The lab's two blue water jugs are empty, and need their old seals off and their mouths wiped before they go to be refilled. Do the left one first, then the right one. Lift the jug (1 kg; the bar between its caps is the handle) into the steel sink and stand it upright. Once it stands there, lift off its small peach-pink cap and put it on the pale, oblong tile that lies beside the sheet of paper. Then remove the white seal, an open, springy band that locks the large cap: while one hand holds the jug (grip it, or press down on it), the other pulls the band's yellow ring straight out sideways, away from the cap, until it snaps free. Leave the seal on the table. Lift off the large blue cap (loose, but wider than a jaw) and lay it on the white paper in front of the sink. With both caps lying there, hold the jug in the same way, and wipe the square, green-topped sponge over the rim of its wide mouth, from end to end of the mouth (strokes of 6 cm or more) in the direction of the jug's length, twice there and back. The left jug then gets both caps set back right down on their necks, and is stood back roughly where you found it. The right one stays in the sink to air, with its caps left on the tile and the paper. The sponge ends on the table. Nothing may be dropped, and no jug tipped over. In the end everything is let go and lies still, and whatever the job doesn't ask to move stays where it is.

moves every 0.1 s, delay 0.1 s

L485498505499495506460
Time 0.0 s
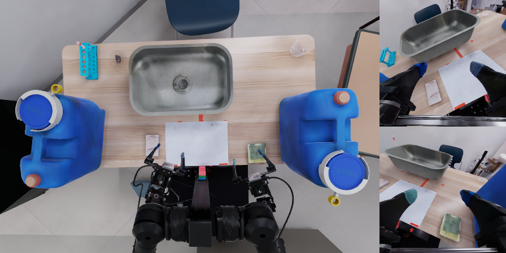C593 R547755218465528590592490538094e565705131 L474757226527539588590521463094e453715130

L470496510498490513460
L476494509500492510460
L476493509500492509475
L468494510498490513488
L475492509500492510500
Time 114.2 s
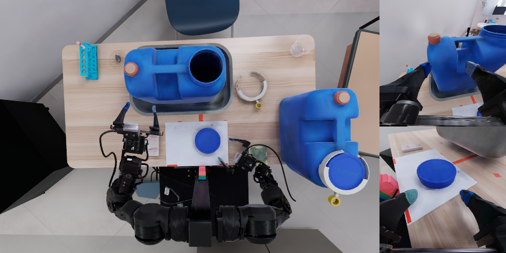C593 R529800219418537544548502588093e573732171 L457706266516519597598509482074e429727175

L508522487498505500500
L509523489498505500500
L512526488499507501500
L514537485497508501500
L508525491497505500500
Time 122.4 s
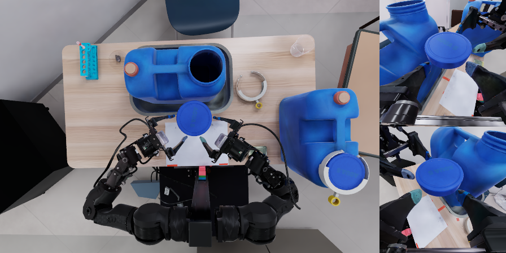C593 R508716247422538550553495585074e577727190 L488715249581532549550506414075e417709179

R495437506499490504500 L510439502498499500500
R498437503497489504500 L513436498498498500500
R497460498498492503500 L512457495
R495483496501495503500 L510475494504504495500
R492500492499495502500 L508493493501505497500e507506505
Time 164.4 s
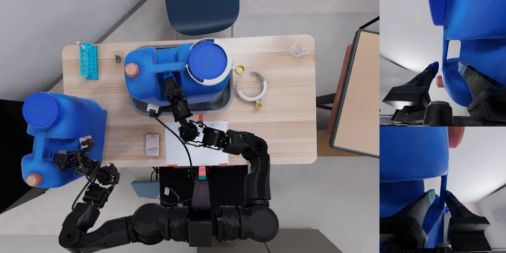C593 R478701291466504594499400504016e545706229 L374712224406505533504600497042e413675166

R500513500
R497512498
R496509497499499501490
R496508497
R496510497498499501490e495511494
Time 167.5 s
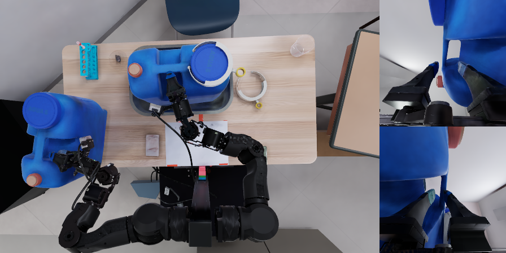C593 R478705292468505594501400506016e543713225 L374712224406505533504600497042e413675166

R500502500500500500527 L500500500501500500526
R504499501502503499521 L500500500501500500516
R509496505502505500500
R506497503502503500500
R504498502
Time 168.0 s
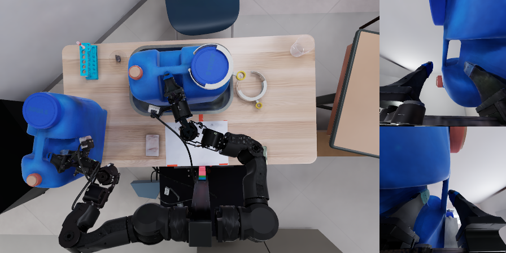C593 R477706291466507594501400508041e543713225 L374712224406504533504600497068e413676166

R503499502
R505499493 L507500514501502498500
R508499485 L513501528503503497500
R506498479 L517501537505505496500
R503499485 L511499525504503498500
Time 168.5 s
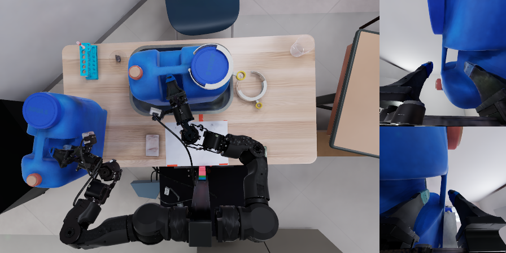C593 R480705287468506594501400507041e546715224 L378713232407507537507600499068e412680169

R506497482499499502500 L511497523503502498500
R512495476498499503500 L513499529503503497500
R513495471497499503500e512515488 L517499537505505497500
R508495480498499503500e506512490 L511498524504503498500
R509494488496499506500 L512498524504503497500
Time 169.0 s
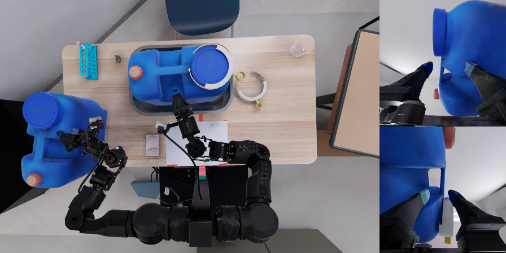C593 R483705277466508594503401510041e550718222 L384713244410508542510599503068e411689176

R514492494494499508500 L514497529504504496500
R516489494493499510500 L519498536506505495500
R511492495495500506500 L512497524504503497500
R511492495496500506500 L513496523504504496500
R513492495494499508500 L516495528505506494500
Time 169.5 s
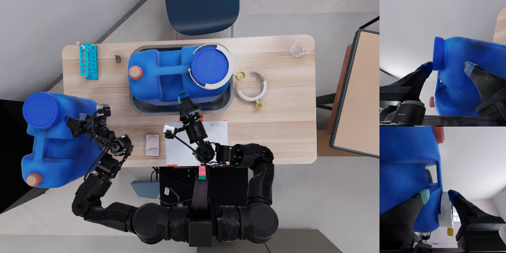C593 R489701274463514592515403521041e553721219 L390712257413510548516598509068e413698185

R518490496493500510500 L521495534507508492500
R512492497495500507500 L513497522505504494500e507515512
R514491496494500508500 L515494520505505493500e507513511
R519490495491499510500 L520494524506507489500
R520489497494500509500 L520495521505507490500
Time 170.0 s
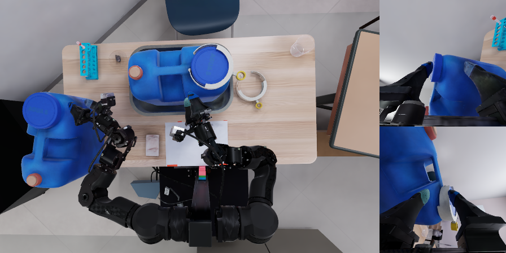C593 R496698272460521589529411534041e556722218 L399711271421516559531594516068e416702191

R521489497493501510500 L519490517507507490500
R524490496489500513500 L522489515508509487500
R530487499489501515500e517495497 L526485513509510484500
R531489501489501514500e521493497 L526483509509510483500
R532490504489501514500 L526483506509509483500
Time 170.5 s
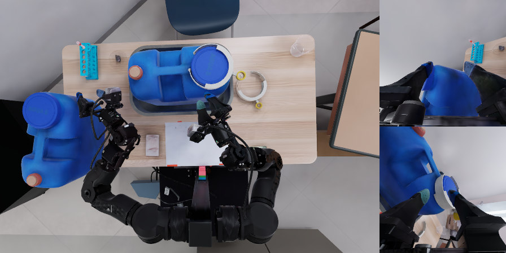C593 R508695271454530583546428552041e562721216 L409706278435525571554582521068e417704194

R531490505490501514500 L525483503509509484500
R532494507489502514500 L525483501509509483500
R532498508487502514500 L525484499508509483500
R532501509486502514500e522492492 L524484498507508484500
R532502510487502513500e523490491 L525485499507508484500
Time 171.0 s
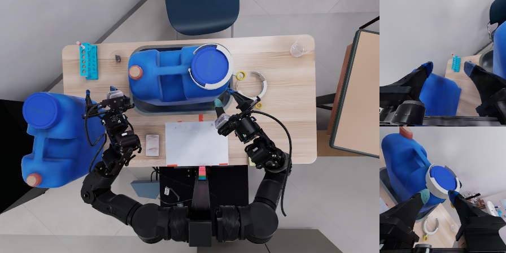C593 R521693273445535575560454566041e570719213 L423699279455531584578559521068e417704194

R533502511487503513500 L527487499507508483500
R531501510487502514500 L528488499507508482500
R531503511487502514500 L531490501506508482500e509514507
R531505511487502513500e516490493 L531491501506508482500e511517509
R528505510487502512500e516489493 L530496502505508483500
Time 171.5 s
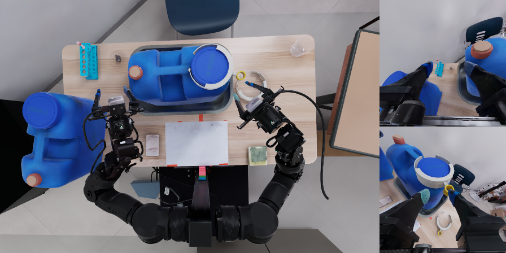C593 R533695277438538568568483571041e576716211 L435694279473531591593534516068e419706195

R526504510490502510500 L525497502504507486500
R519504508492501509500 L521498502503506488500
R511502505496501505500 L517498503503505490500
R506498502 L514499503503503492500e513515506
R501497500 L511500502502503494500e514516506
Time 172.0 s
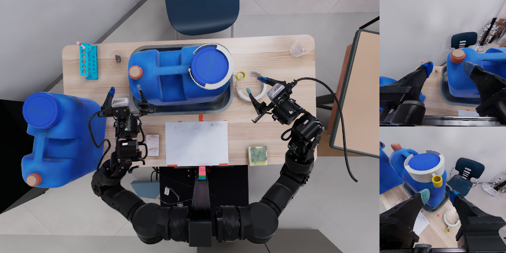C593 R541698280433539563570503571041e580713209 L445693280489529595599513508068e423711198

R502497500 L510501502501503495500
R502497500e505495499 L508500502501502495500
R501497500e505495498 L508499502502502495500
L508499502502502495500
L506500501501502496500e511510503
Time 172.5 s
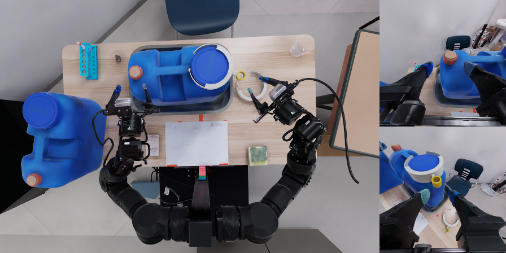C593 R542696280434539564570502571041e581712208 L450694281495528596600505504068e427716200

L504500501e509508503
L501500500
hold
hold
hold
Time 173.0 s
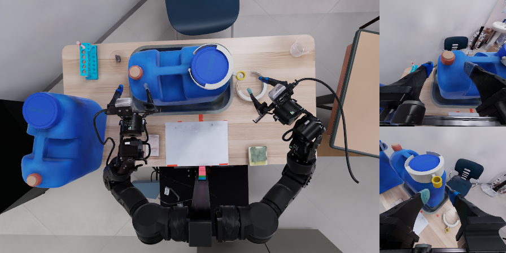C593 R542696280433539564570502572041e582712208 L451694282497527596600502503068e429718201

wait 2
L501504508
L501508515
L501510516
L501508513
L501504508e509505505
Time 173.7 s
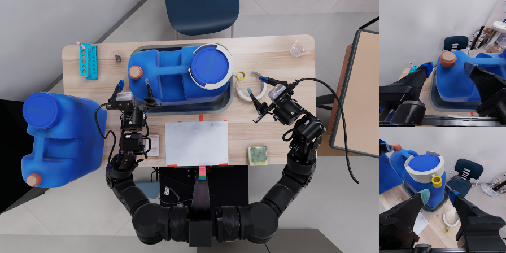C593 R542696280434539564570502571041e582712208 L451697287497527596600501503068e432719202

L501503507e509504505
L500502507
L499502508
L500501508
L500501508
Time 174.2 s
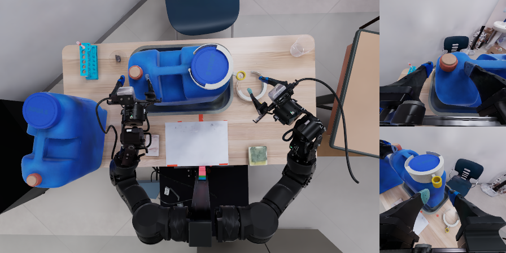C593 R542696280434539564570502571041e582712208 L451698290497528596600501503068e434720203

L500501507
L500501504
L501499502
hold
hold
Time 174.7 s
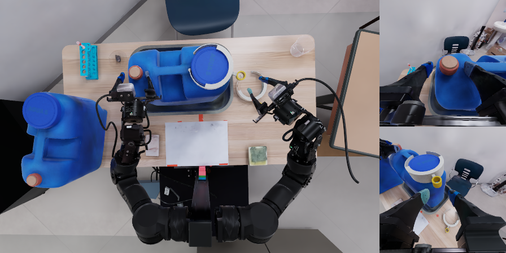C593 R542696280434539564570502571041e582712208 L451699292497527596600501503068e435720205

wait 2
L500500500500500500494
L500500500500500500494
L500500500500500500488
L500500500500500500488
L500500500500500500488
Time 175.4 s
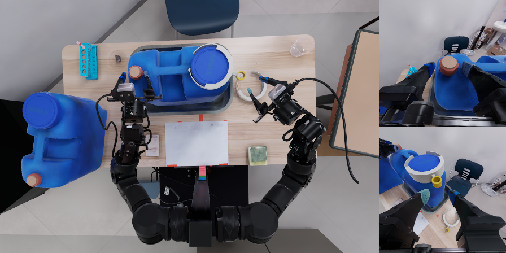C593 R542696280434539564570502571041e582712208 L451699292497527596600501503057e435720205

L500500500500500500488
L500500500500500500488
L500500500500500500488
L500500500500500500488
L500500500500500500494
